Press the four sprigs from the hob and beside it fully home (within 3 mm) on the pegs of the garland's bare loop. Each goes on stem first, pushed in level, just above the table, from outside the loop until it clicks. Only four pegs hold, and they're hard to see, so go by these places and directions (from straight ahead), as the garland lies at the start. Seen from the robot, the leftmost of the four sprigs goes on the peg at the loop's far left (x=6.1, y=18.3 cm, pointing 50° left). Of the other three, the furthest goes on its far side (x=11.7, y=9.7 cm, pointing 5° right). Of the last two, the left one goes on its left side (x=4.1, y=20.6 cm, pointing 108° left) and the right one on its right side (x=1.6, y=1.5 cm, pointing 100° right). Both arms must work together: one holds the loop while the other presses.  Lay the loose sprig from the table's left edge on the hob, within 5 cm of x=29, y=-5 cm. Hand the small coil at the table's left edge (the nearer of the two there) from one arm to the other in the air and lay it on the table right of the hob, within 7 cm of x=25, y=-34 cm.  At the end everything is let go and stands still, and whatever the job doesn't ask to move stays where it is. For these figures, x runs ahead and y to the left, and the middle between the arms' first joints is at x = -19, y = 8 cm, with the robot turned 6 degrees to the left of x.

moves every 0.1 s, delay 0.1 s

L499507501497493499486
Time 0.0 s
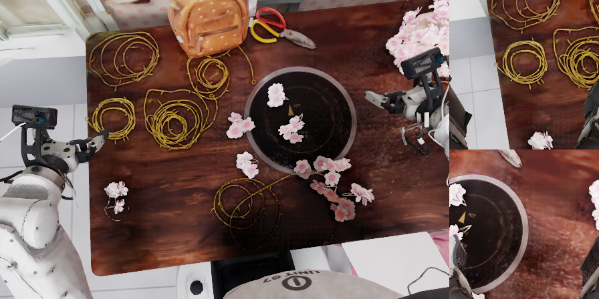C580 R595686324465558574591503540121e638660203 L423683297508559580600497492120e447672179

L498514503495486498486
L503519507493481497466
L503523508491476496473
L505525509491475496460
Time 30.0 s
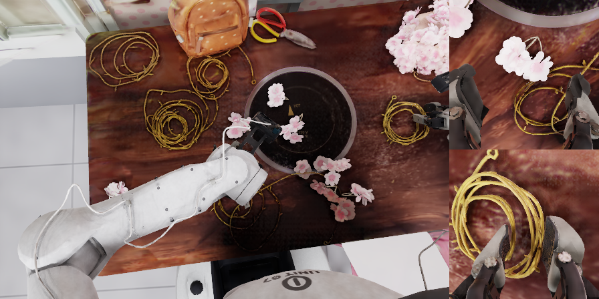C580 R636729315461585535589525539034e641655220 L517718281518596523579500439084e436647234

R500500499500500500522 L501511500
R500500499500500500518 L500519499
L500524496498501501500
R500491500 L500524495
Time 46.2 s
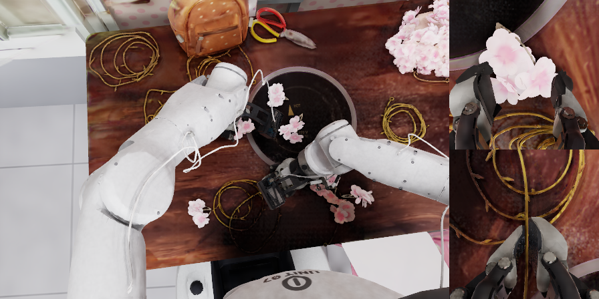C580 R528728265440573468454500589003e629649249 L510730307515599493464499407055e466621257

L494464493500505499490
L482475476500514499490
L471488461501523499490e467462498
L464497450499526500490e469464495
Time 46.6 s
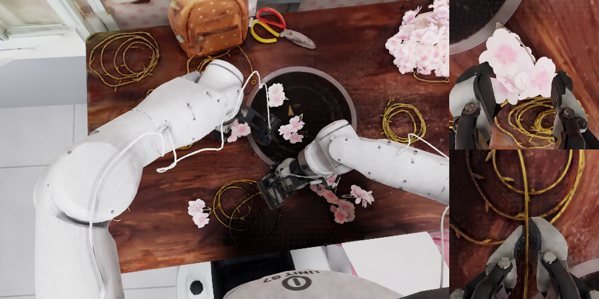C580 R528728265440573468454500589003e629649249 L505720301515599492450501414055e455609258

L460498449499526501490
L461498449499525501490
L462498448499525500490
L472506462499519500490
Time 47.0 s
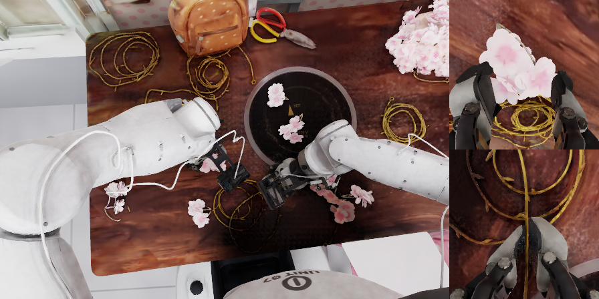C580 R528728265440573468454500589003e629649249 L489720281510599488420501440055e444599255

L481514474498511501490
L491522487499505500490
L496529491
L497525495
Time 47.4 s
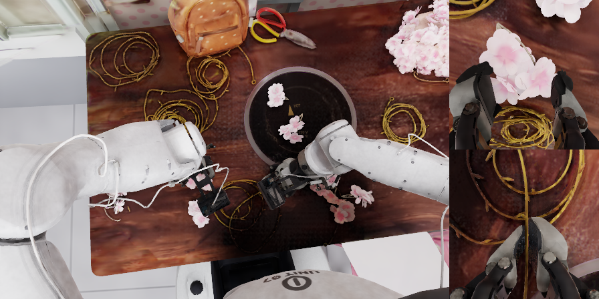C580 R528728265440573468454500589003e629649249 L483726273508599487412501453055e440598254

L498517497
L499509498
L499504497
L498502498
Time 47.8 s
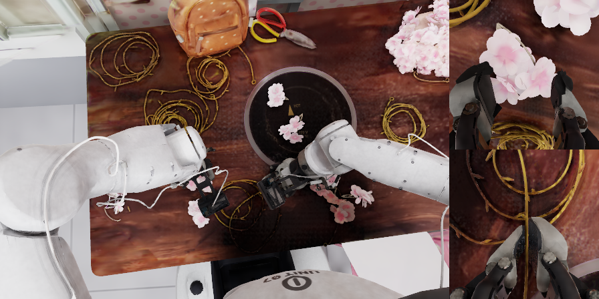C580 R528728265440573468454500589003e629649249 L483731272508599487412501453055e442603255

L498502498
L499502498
L499502498
L499501498
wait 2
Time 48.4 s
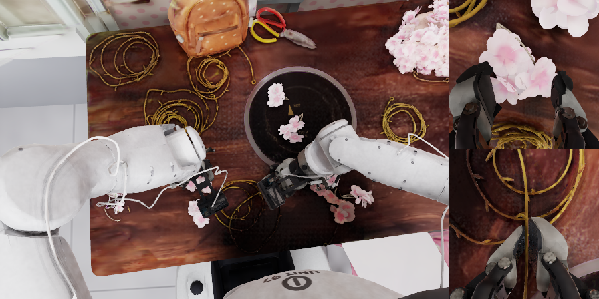C580 R528728265440573468454500589003e629649249 L483732272508599486412500453055e442603255

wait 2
L502500499500499500490
L504501497500498500490
L506501496
L507500494
L506499495
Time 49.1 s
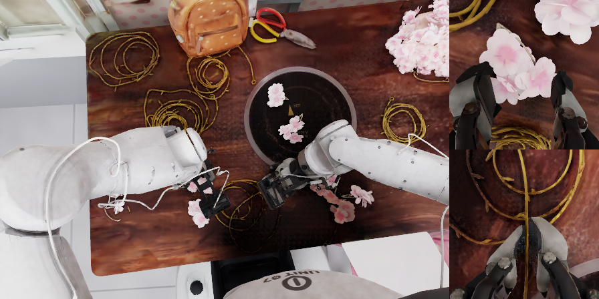C580 R528728265440573468454500589003e629649249 L484732271508599486413500451055e442603255

L507499495
L507499495
L507500495
L506500495
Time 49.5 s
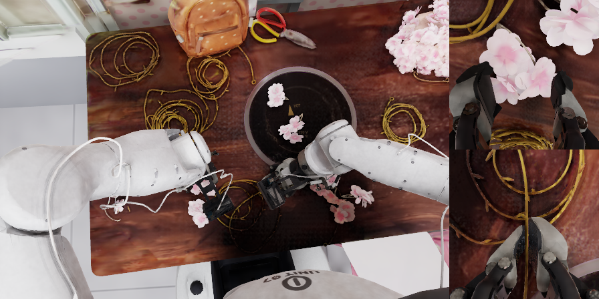C580 R528728265440573468454500589003e629649249 L485732270508599486413500451055e442604255

L508499495
L509499494
L511499493
L512499492
